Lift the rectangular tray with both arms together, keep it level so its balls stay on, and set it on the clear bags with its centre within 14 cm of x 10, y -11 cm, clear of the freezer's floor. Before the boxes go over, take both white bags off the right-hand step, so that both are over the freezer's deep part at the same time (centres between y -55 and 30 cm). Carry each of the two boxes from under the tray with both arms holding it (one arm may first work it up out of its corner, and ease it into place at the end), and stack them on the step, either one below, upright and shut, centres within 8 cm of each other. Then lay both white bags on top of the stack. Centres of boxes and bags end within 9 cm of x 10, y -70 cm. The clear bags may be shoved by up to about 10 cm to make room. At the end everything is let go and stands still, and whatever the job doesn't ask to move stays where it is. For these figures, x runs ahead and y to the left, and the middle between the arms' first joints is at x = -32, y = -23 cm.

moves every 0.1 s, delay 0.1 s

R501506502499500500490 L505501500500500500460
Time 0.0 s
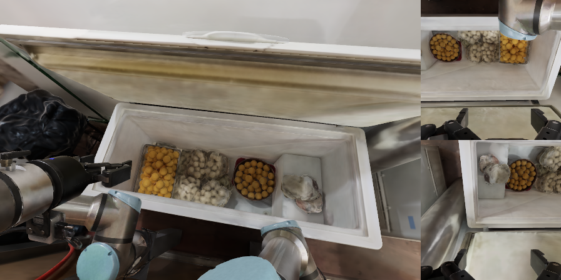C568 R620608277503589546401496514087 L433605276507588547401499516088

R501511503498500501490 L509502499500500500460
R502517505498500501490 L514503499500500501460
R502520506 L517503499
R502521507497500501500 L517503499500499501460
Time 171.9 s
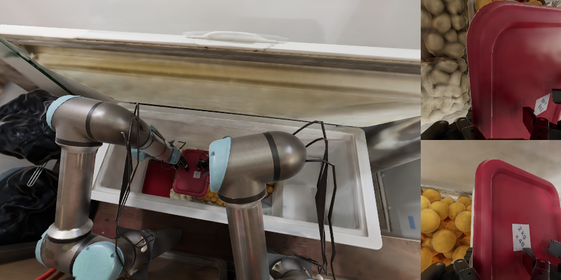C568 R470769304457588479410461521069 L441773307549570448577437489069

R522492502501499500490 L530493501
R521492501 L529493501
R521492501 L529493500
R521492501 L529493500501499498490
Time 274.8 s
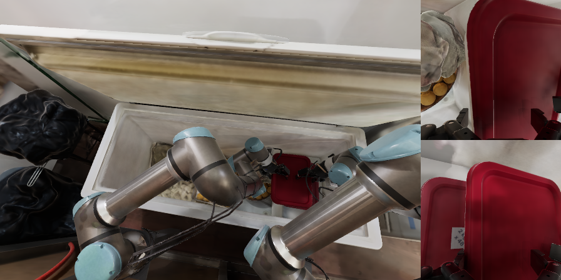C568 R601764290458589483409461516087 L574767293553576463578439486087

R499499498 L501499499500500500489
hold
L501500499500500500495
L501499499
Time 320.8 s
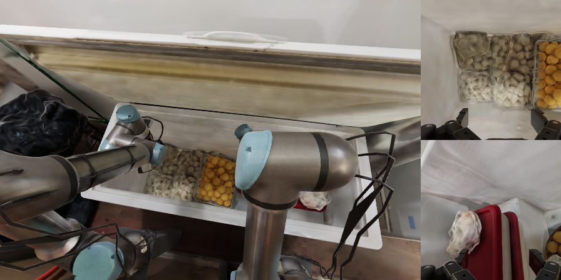C568 R565744294559564450432572513084 L409725322498599486599500483087

R480511513503497503500
R480511513503497503500
R479511513503497503500
R479511513503497503500
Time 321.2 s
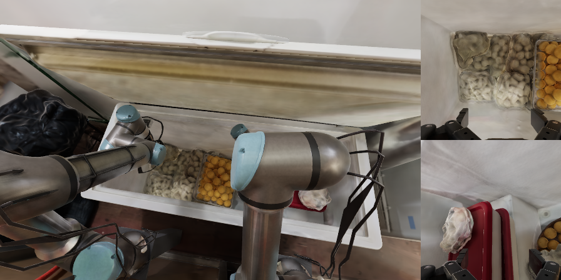C568 R561746297559566453431571513084 L409725322498599486599500483087

R479511512504497502500
R480511512504497502500
R481512512504497502500
R483514512504497503500
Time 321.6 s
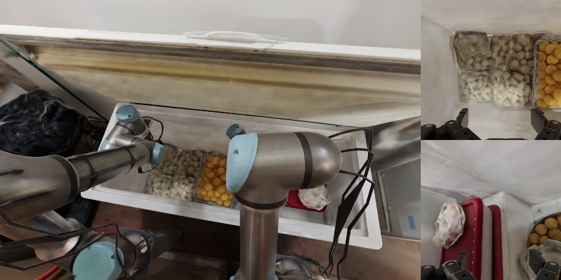C568 R556749300558569457429569513084 L409725322498599486599500483087

R484516512503497503500
R485517512503497503500
R485518512503497503500
R485518512503497503500
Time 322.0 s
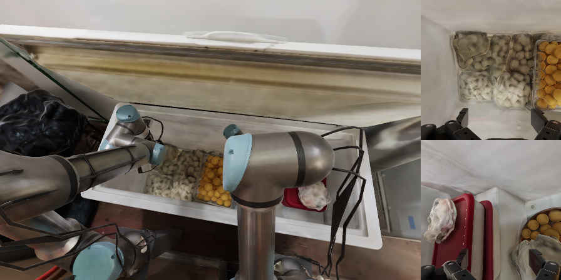C568 R552752303558571460427567514084 L409725322498599486599500483087

R485518512504497503500
R486517512504497502500
R489519511504497502500
R491520510503497502500
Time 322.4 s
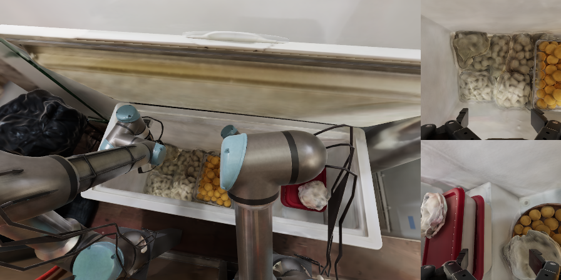C568 R549756306557574464425565514084 L409725322498599486599500483087

R494522509503498502500
R495523509503498502500
R496524508503498502500
R497524508503498502500
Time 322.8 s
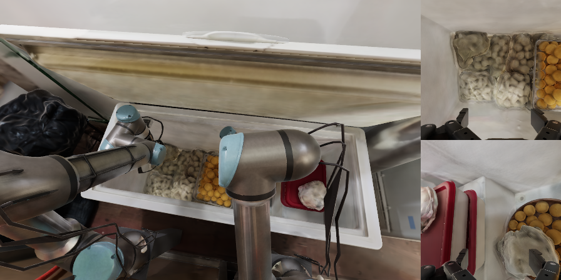C568 R548761308557575467424564514084 L409725322498599486599500483087

R497524508503498503500
R497524508503498503500
R499524508503498502500
R500524507503498502500
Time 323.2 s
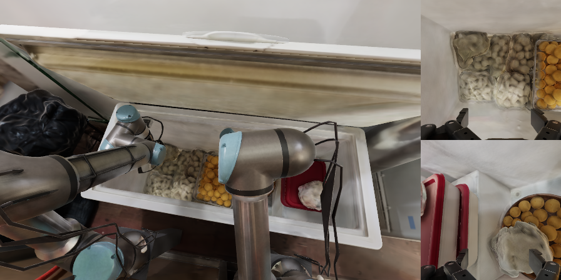C568 R547767310556577470423562515084 L409725322498599486599500483087

R502524507502498502500
R502524506502498502500
R503525506502498502500
R503525506502498502500
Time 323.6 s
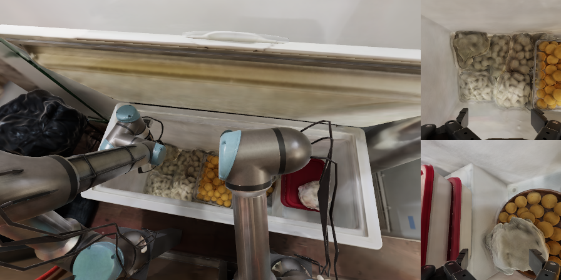C568 R547773312555579472421560515084 L409725322498599486599500483087

R503525506503498502500
R503524506503498502500
R502519505
R502518504
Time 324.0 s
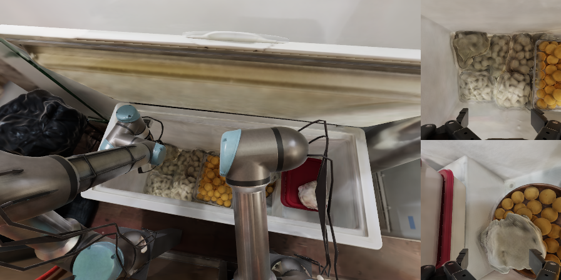C568 R548778313554580475420559515084 L409725322498599486599500483087

R502517504
R502516504501499501500
R502516504502499501500
R501515504
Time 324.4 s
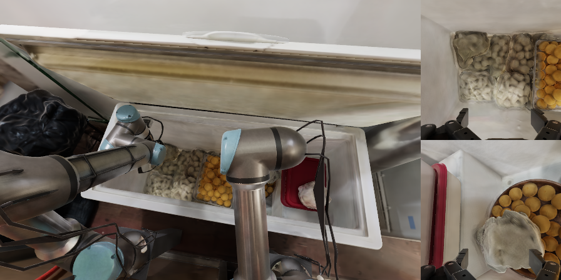C568 R548782314554581476420558515084 L409725322498599486599500483087

R501514503
R501513503501499501500
R501512503
R501511503501499501500
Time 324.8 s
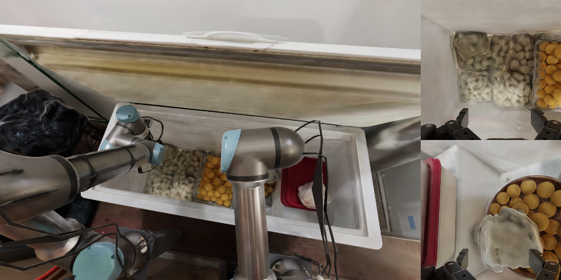C568 R549786315554581478419557515084 L409725322498599486599500483087

R501510502
R501509502
R501508502501499501500
R501507502
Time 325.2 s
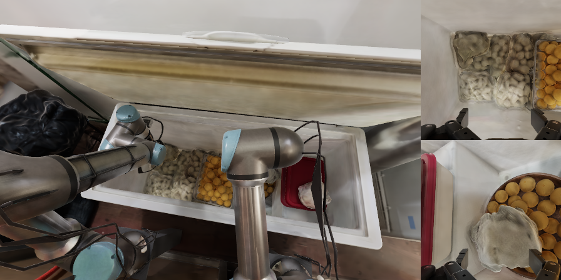C568 R549788316553582478419557515084 L409725322498599486599500483087

R501507501
R501506501
R500506501
R500505501
